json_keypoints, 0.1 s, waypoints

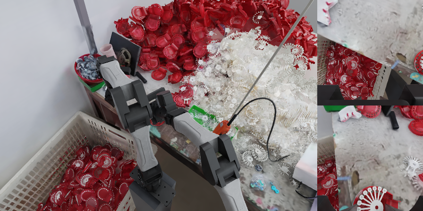R 257 385 478, 25 73 -63, 95 -30 4, 48. L 145 527 557, 22 9 -97, 43 -90 1, 33. Camera -202 7 1302, 49 39 -78, 62 -78 0
{"right": {"points": [227.3, 297.1, 553.7, 224.8, 395.1, 476.6, 290.0, 374.9, 479.0]}, "left": {"points": [119.6, 516.6, 673.6, 157.0, 503.2, 557.3, 133.9, 551.3, 556.5]}}

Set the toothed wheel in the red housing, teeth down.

{"right": {"points": [224.2, 296.7, 543.3, 225.4, 392.8, 465.7, 281.4, 375.7, 467.5]}, "left": {"points": [119.3, 516.4, 673.9, 157.3, 502.6, 557.7, 133.4, 551.3, 556.8]}}
